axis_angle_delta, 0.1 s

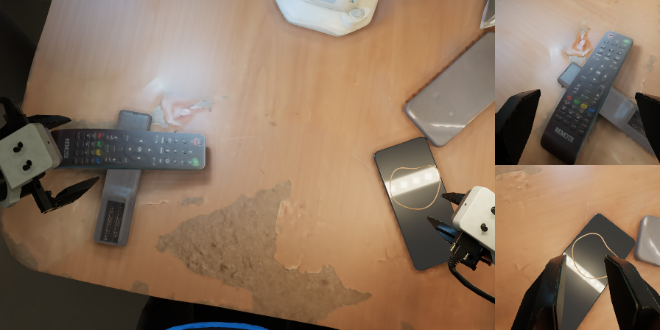R 192 -249 108, 43 54 -72, 84 -54 9, 28. L 262 187 120, 38 -66 -65, -89 -44 -8, 73. Camera 150 0 861, 13 -2 -99, -1 -100 2

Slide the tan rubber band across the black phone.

right position: 0.3 -0.2 -1.4; rotation: -0.67 0.35 0.66 8.3; gripper: 1.9
left position: 0.5 -1.0 -0.9; rotation: 0.51 0.24 -0.83 7.8; gripper: 7.3
